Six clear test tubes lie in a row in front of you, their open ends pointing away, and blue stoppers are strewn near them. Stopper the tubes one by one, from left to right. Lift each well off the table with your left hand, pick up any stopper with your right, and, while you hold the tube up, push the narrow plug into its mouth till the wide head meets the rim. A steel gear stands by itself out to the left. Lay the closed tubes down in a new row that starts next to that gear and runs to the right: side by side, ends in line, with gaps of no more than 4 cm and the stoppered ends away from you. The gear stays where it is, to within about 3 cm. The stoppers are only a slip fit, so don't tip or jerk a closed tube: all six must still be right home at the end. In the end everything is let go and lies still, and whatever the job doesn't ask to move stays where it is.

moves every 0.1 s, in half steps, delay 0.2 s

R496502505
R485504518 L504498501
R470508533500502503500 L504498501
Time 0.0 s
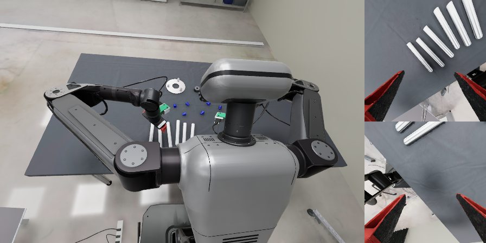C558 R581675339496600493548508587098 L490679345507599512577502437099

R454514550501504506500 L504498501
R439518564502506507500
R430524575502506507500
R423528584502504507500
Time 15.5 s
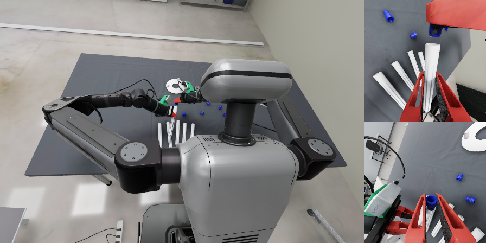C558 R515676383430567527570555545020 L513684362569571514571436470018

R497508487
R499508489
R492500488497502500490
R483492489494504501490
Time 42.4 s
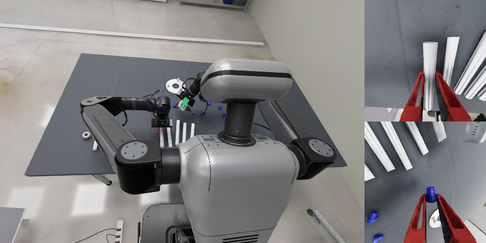C558 R520691390459591502413460530020 L497708353500600500600500509019

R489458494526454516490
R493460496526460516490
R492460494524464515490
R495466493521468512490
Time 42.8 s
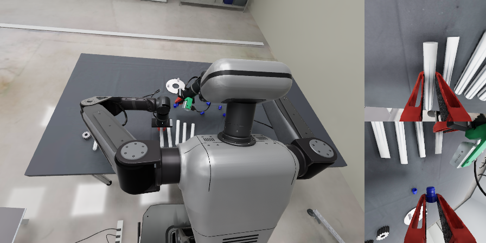C558 R517683388447585502416447491020 L497708353500600500600500509019

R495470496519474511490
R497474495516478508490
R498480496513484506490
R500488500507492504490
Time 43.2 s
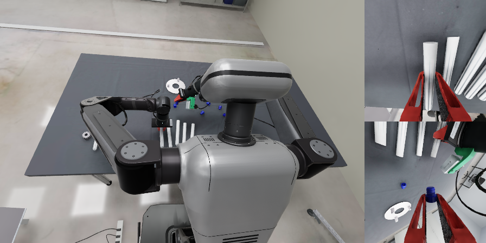C558 R515677386439580501425444465020 L497708353500600500600500509019

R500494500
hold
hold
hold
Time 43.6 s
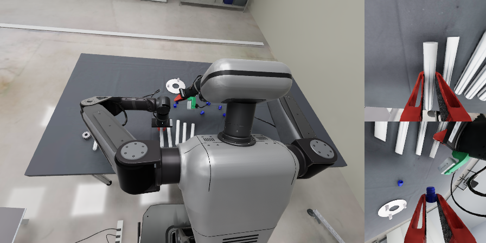C558 R515675385438578501428444458020 L497708353500600500600500509019

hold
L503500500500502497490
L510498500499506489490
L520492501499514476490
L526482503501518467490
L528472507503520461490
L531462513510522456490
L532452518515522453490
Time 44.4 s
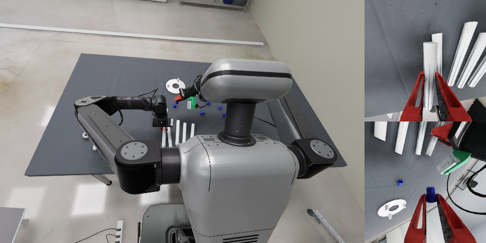C558 R515675385438578501429444458020 L502705352518598498598481498019

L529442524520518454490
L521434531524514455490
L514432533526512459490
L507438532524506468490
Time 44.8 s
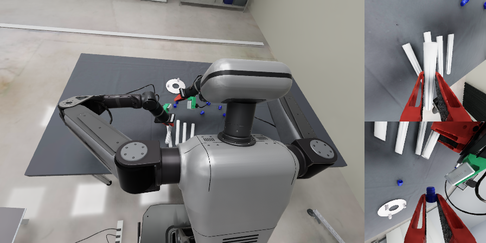C558 R515675385438578501429444458020 L511695356551586503584451478019

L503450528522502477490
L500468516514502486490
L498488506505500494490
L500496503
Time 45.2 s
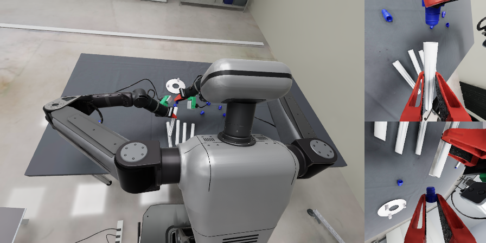C558 R515675385438578501429444458020 L513684361568572513571439465018

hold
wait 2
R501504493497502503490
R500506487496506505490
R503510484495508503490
